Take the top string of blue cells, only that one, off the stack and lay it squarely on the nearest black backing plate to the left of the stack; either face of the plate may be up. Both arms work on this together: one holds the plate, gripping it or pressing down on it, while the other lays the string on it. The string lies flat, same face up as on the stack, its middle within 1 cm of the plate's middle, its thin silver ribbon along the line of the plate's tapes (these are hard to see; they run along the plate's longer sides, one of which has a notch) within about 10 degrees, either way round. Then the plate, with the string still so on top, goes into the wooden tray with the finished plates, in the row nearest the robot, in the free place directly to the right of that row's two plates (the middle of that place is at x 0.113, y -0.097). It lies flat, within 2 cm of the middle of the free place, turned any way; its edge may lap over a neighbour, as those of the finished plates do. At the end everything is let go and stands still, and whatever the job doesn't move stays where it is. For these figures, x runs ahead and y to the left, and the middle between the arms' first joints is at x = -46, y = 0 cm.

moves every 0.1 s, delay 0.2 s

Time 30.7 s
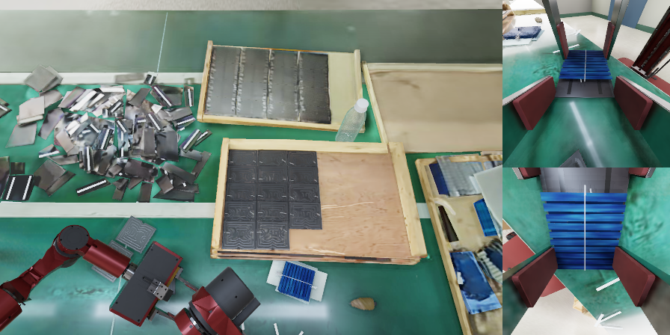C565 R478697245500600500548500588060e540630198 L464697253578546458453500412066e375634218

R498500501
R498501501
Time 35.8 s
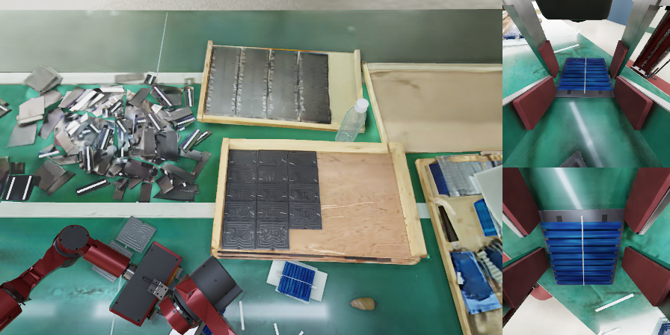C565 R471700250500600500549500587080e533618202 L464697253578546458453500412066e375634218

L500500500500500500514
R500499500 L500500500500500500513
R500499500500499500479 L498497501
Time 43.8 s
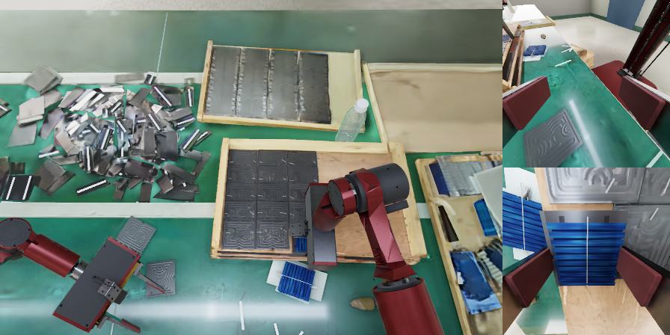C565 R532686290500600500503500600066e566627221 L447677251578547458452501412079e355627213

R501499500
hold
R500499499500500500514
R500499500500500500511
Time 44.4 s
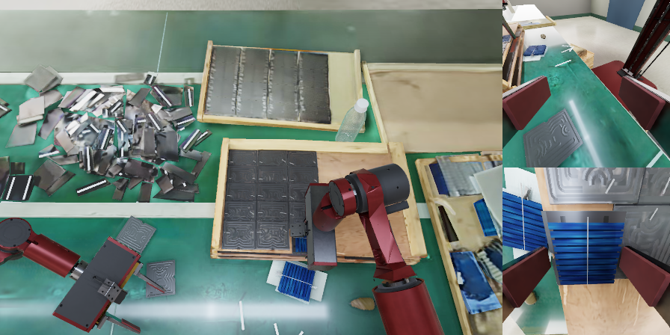C565 R532686290500600500503500600078e566627220 L447677251578547458452501412079e355627213

hold
hold
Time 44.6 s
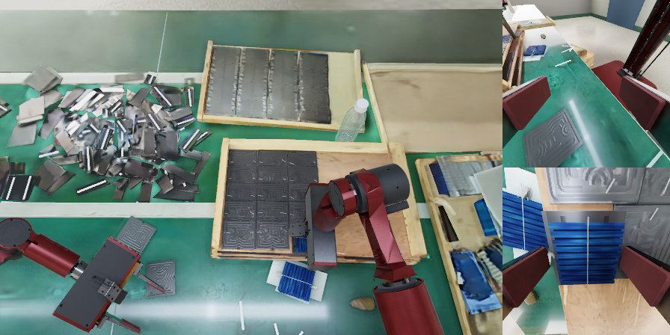C565 R532686290500600500503500600077e566627221 L447677251578547458452501412079e355627213

R500498500
R500495500
R500489499
R501484499
R503480498
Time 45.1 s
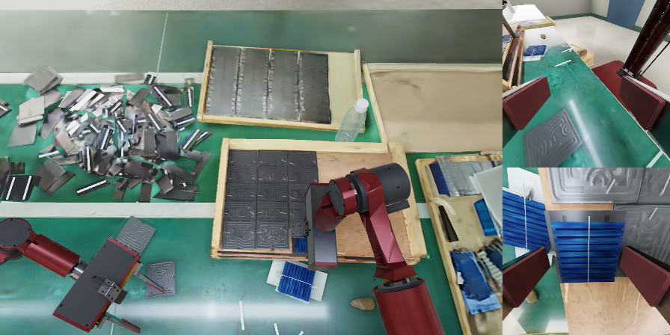C565 R533684289500600500503500600077e566626221 L447677251578547458452501412079e355627213

R504476496
R504479495
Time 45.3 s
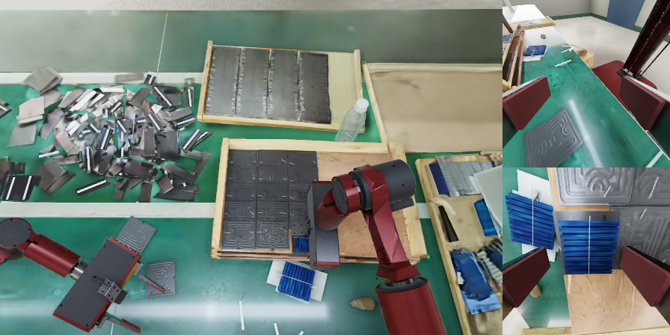C565 R533680289500600500503500600077e566626221 L447677251578547458452501412079e355627213

R504484495
R503491497
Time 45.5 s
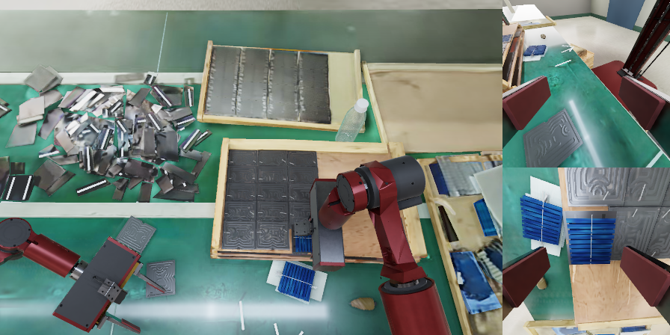C565 R534676288500600500503500600077e567626221 L447677251578547458452501412079e355627213

R502496499e495500497
R501498500e494499497
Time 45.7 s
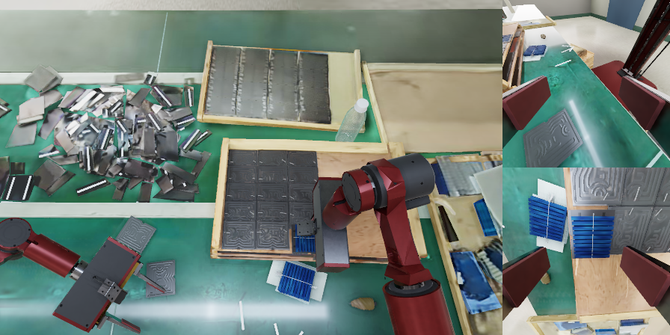C565 R534673287500600500503500600077e567626221 L447677251578547458452501412079e355627213

hold
hold
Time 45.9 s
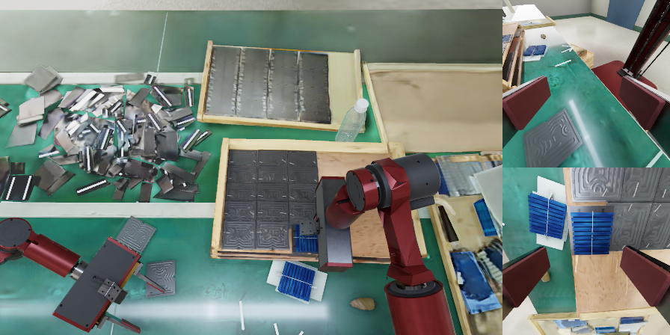C565 R535672287500600500504500600077e566626221 L447677251578547458452501412079e355627213

hold
hold
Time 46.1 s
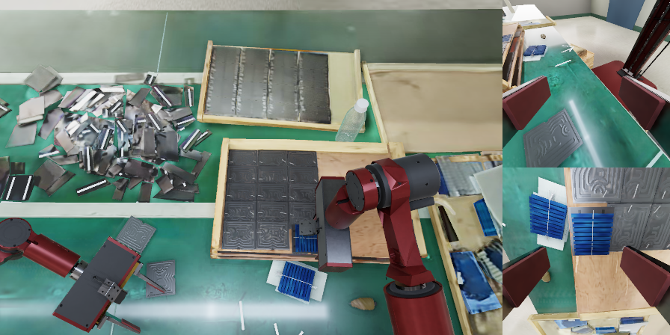C565 R535672287500600500504500600077e566626221 L447677251578547458452501412079e355627213

hold
hold
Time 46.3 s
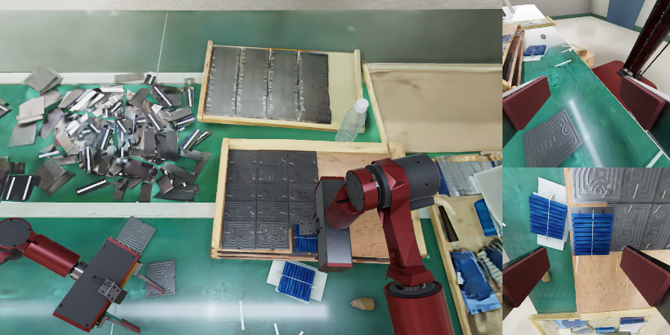C565 R535672287500600500504500600077e566626221 L447677251578547458452501412079e355627213

hold
hold
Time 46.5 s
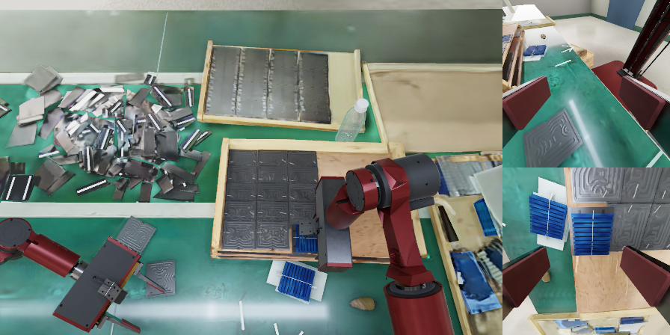C565 R535672287500600500504500600077e566626221 L447677251578547458452501412079e355627213

hold
hold
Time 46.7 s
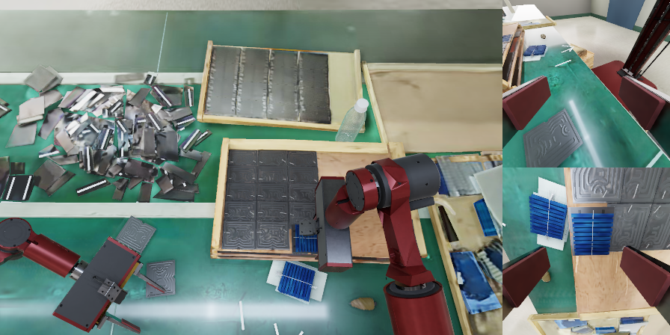C565 R535672287500600500504500600077e566626221 L447677251578547458452501412079e355627213

hold
hold
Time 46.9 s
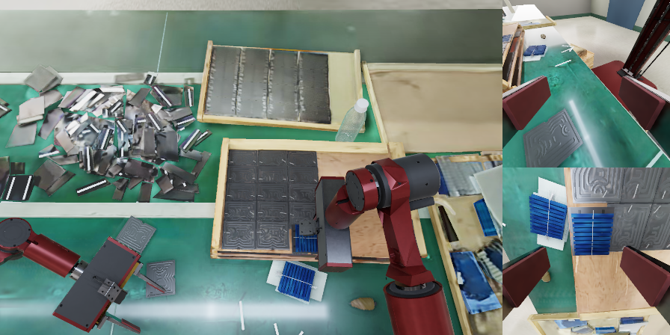C565 R535672287500600500504500600077e566626221 L447677251578547458452501412079e355627213

hold
hold
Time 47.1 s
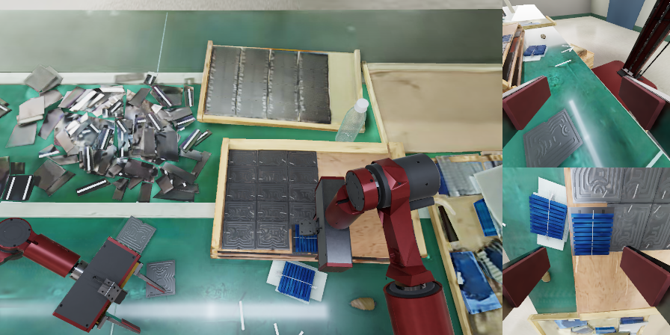C565 R535672287500600500504500600077e566626221 L447677251578547458452501412079e355627213

done
